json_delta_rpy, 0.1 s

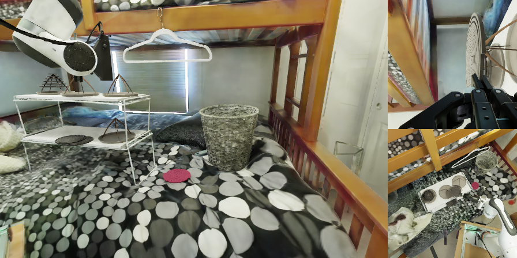R 424 -366 594, 99 -11 -4, -3 6 -100, 5. Camera -498 -238 587, 77 -56 -31, -60 -80 -2

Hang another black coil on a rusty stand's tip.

{"arm": {"position": {"x": 10.6, "y": -0.1, "z": -1.2}, "rotation": {"roll": -0.1, "pitch": 0.1, "yaw": -1.1}, "grip": 0.00}}
